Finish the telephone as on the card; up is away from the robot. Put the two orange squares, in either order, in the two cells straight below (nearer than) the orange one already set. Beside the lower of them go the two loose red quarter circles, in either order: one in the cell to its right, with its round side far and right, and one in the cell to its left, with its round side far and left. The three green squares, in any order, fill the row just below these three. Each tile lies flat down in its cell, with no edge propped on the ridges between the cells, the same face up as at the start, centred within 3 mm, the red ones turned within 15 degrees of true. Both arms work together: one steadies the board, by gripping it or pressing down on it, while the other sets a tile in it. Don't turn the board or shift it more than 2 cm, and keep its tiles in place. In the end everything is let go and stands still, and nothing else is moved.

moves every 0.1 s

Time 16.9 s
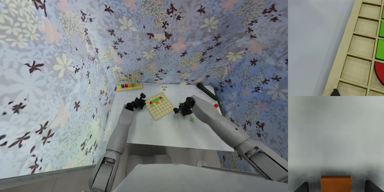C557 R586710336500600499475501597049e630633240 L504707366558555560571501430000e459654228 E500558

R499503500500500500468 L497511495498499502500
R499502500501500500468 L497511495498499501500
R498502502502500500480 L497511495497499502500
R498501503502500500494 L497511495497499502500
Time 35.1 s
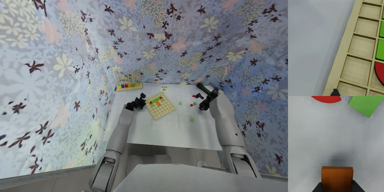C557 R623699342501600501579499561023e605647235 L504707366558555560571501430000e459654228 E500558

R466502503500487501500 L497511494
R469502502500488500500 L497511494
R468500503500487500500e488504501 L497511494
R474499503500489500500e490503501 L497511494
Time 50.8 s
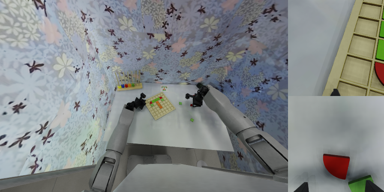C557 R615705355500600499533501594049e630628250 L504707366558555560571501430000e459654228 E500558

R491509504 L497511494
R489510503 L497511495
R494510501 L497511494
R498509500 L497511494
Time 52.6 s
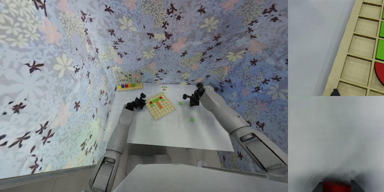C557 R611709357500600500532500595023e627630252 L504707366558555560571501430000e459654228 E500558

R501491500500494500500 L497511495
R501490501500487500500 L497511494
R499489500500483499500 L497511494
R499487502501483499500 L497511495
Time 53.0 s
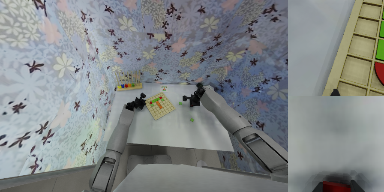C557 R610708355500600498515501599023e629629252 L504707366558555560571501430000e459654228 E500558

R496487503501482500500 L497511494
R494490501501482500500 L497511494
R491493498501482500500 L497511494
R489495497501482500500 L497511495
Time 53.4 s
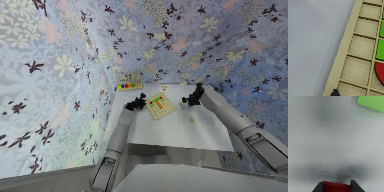C557 R606705354500600499489501599023e632627252 L504707366558555560571501430000e459654228 E500558

R490497498501482500500 L497511495
R490496499501482500500 L497511494
R491495500501482500500 L497511494
R491495501501482500500 L497511494
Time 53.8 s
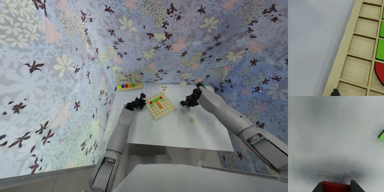C557 R601705352500600498464501593023e633625252 L504707366558555560571501430000e459654228 E500558

R493496501501482500500 L497511494
R493496501501482500500 L497511494
R493497501501482500500 L497511495
R494497501501482500500 L497511494
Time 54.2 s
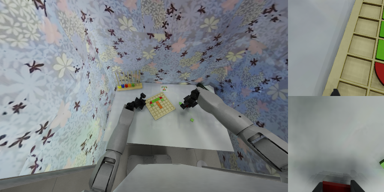C557 R597706350500600498441501581023e634624253 L504707366558555560571501430000e459654228 E500558

R494498502501482500500 L497511494
R495498502501482500500 L497511494
R497499502501482500500 L497511494
R499500502501482500500 L497511494
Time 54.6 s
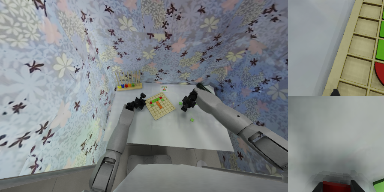C557 R595707350500600499422501563023e635623254 L504707366558555560571501430000e459654228 E500558

R501501503501482500500 L497511494
R501501503501482500500 L497511494
R502500504501483500500 L497511494
R503500503501483500500 L497511494
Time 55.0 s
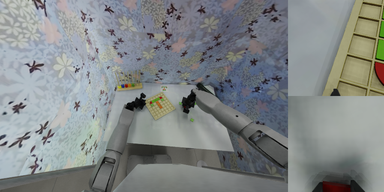C557 R594708350500600500408500540023e636621255 L504707366558555560571501430000e459654228 E500558

R504500503500490500500 L497511495
R504501503 L497511494
R502500503501500500514e504494505 L497511494
R500499502501500500513e504494504 L497511494
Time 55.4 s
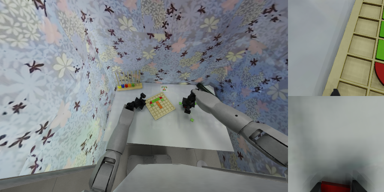C557 R595710350501600499406501535026e636620256 L504707366558555560571501430000e459654228 E500558

R501497503501500500509 L497511494
R503497503 L497511494
R503498502 L497511494
R502498502 L497511495
R501490502 L497511495
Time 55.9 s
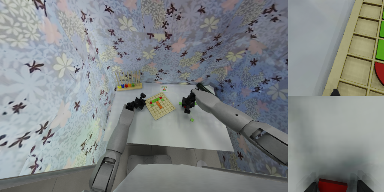C557 R595709350501600500406501534035e637619257 L504707366558555560571501430000e459654228 E500558

R501483501 L497511494
R507480498500500500514 L497511494
R513482495500500500514 L497511494
R512490496500500500509e514486498 L497511494
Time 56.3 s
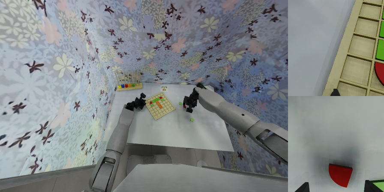C557 R596703350500600500406500534048e640617256 L504707366558555560571501430000e459654228 E500558

R507496499e508490501 L497511495
R501499501 L497511495
R497497503 L497511494
R497498502 L497511494
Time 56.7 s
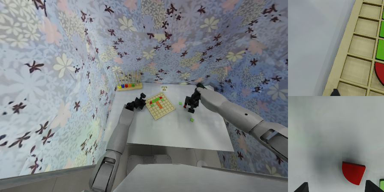C557 R599702349501600500406501535049e643614255 L504707366558555560571501430000e459654228 E500558

R497500501 L497511494
R498501500 L497511495
L497511494
L497511494
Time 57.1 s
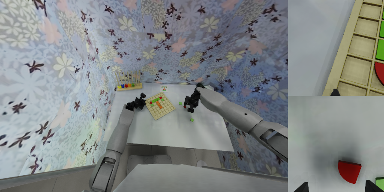C557 R598702349501600500406501534049e642615256 L504707366558555560571501430000e459654228 E500558

L497511494
L497511494
L497511494
L497511494
R500500500500520500500 L497511495
R500500500500523500500 L497511494
R500500499500530500500 L497511494
R499504495499523500500 L497511495
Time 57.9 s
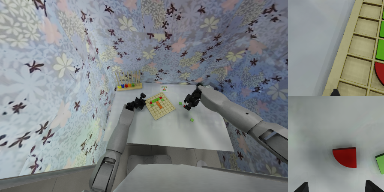C557 R599700351501600501424500565049e641616255 L504707366558555560571501430000e459654228 E500558

R498506493498530500500 L497511495
R498503496499524500500 L497511494
R497503497500530501500 L497511494
R499503497499524500500 L497511495
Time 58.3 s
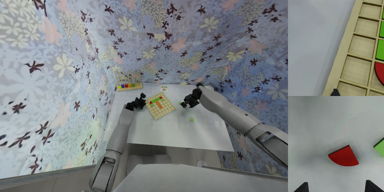C557 R599701351501600501455499589049e639619253 L504707366558555560571501430000e459654228 E500558

R499503496499530500500 L497511494
R497504495499524500500 L497511494
R497504495499530501500 L497511495
R498504495498523501500 L497511494
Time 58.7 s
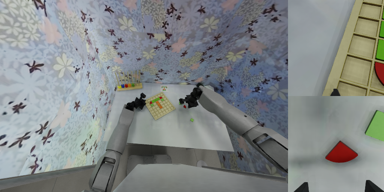C557 R599701351501600501493499600049e637623251 L504707366558555560571501430000e459654228 E500558

R497504496499530501500 L497511494
R497503496499524500500 L497511495
R497503496499534501500 L497511494
R498504496499547501500 L497511494
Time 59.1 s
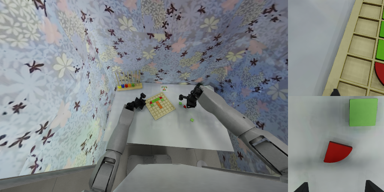C557 R599700351501600501536499593049e633627250 L504707366558555560571501430000e459654228 E500558

R497505496499556501500e413565471 L497511494
R494509494499536501500e415561474 L497511495
R491516490498525502500e420554477 L497511495
R491522485497519502500e431543479 L497511494
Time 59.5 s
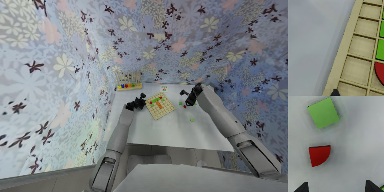C557 R599697354502600504560496580049e621636247 L504707366558555560571501430000e459654228 E500558

R494525483496514502500e444533483 L497511494
R495521485497509502500e463521487 L497511495
R493514489498504502500e481510493 L497511494
R495506494 L497511494
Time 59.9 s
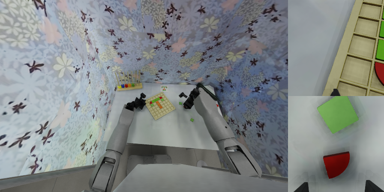C557 R597705349500600500570500572049e607644242 L504707366558555560571501430000e459654228 E500558

R500501498 L497511494
R502499500 L497511494
R502499500 L497511494
R502499500 L497511494
L497511494
L497511495
L497511494
L497511494
L497511495
L497511494
R495506506500504500500 L497511494
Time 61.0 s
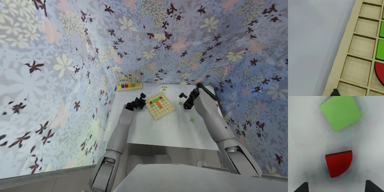C557 R598705349500600500570500571049e607645242 L504707366558555560571501430000e459654228 E500558

R491512512500508500500 L497511494
R490512511500506500500 L497511494
R488510505e471508505 L497511495
R494508501e473508500 L497511494
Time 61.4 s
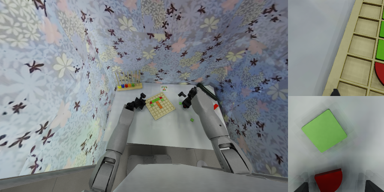C557 R597707354502600501575498566049e600646245 L504707366558555560571501430000e459654228 E500558

R494509499 L497511494
R491509496 L497511494
R496506496e493502499 L497511495
R498503499500499501467e494502500 L497511494
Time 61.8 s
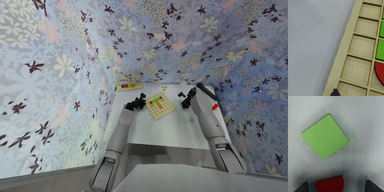C557 R596709353501600501575499566042e596647245 L504707366558555560571501430000e459654228 E500558

R497502500500499501467 L497511494
R496503499499500500480 L497511494
R497503499 L497511494
R498502499 L497511495
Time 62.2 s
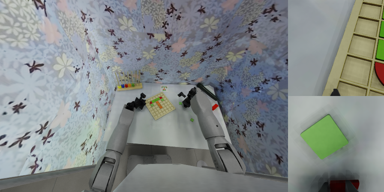C557 R596709353501600501575499566015e595647245 L504707366558555560571501430000e459654228 E500558

R498502499 L497511494
R498501499 L497511494
R498501499 L497511494
R498494499 L497511495
R498487499 L497511494
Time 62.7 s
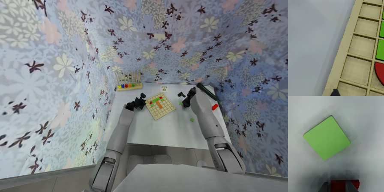C557 R595709353500600499575500566015e595647245 L504707366558555560571501430000e459654228 E500558

R492479500500494501500e496501498 L497511494
R489473502501488500500e495502499 L497511494
R476480503502484500500 L497511494
R464489501501482500500 L497511494
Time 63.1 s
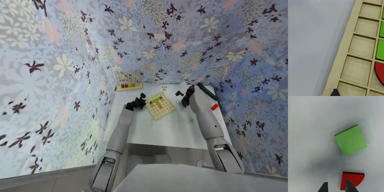C557 R588701353501600500563500578015e593648245 L504707366558555560571501430000e459654228 E500558

R476496501501489500500 L497511494
R478497501501489500500e488502501 L497511495
R474496502501486500500e488502502 L497511494
R480496502501490500500 L497511494
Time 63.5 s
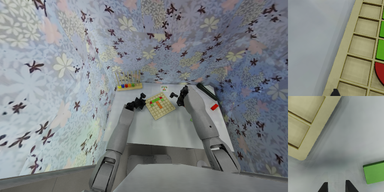C557 R580702352501600500550499587015e590648244 L504707366558555560571501430000e459654228 E500558

R473497501500488501500 L497511494
R471497502500485500500 L497511494
R481496503501490500500 L497511494
R478495504501489501500 L497511495
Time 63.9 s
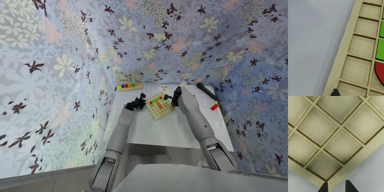C557 R567702351500600499533501594015e588649245 L504707366558555560571501430000e459654228 E500558

R473496503501485500500 L497511494
R468499503501482500500e504496509 L497511494
R470500503501483501500e505496509 L497511495
R487499504501489500500 L497511494
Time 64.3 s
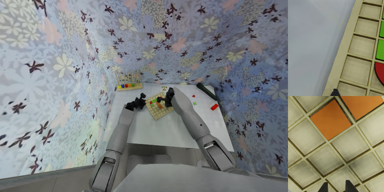C557 R553703350499600498510502600015e587648247 L504707366558555560571501430000e459654228 E500558

R498499506501491499500 L497511494
R495501504501490499500 L497511495
R491502503501489499500 L497511494
R493500502501493500500e510496506 L497511494
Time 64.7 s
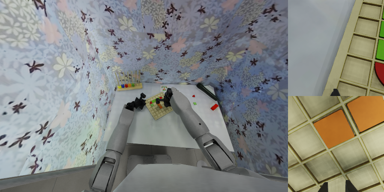C557 R550705350500600499496501600015e587647249 L504707366558555560571501430000e459654228 E500558

R496500503501493500500e512495507 L497511494
R501499505501492499500 L497511494
R503498507502492499500 L497511495
R499499505501492500500 L497511495
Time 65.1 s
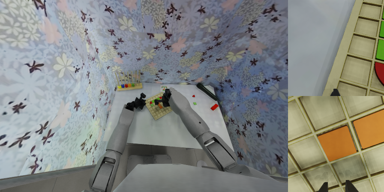C557 R548706351500600499486501599015e590646251 L504707366558555560571501430000e459654228 E500558

R496501502501491500500 L497511494
R496502502501491500500e510495507 L497510495
R499500503501495500500e510495507 L497511494
R506497505 L497511494
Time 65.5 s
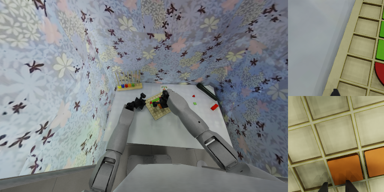C557 R544707349500600499476501597015e591645252 L504707366558555560571501430000e459654228 E500558

R508495506 L497511495
R505496505 L497511495
R504497504 L497511494
R503497503 L497511494
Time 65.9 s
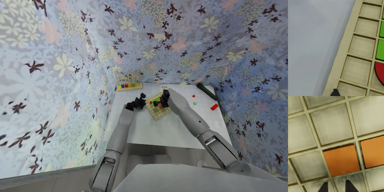C557 R546707350500600499476501597015e592645253 L504707366558555560571501430000e459654228 E500558

R503498502 L497511495
L497511495
L497511494
L497511494
L497511494
L497511494
L497511495
R500492500 L497511495
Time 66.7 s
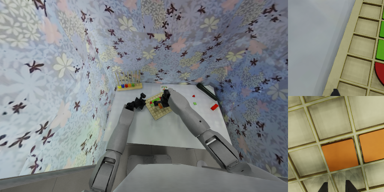C557 R546706351500600500476500597015e592645253 L504707366558555560571501430000e459654228 E500558

R501485500 L497511494
R509479500500506500534 L497510495
R518477500500512500534 L497511495
R528484499500516500521e524494498 L497511494
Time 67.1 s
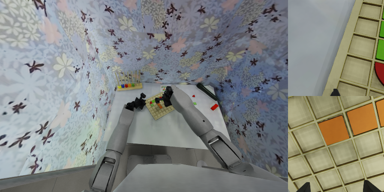C557 R550697352499600501486499599047e595644253 L504707366558555560571501430000e459654228 E500558

R534492497499517499500e529493496 L497511494
R540500494498517499500 L497511494
R539502495499517499500 L497511494
R535503494499517500500 L497511495
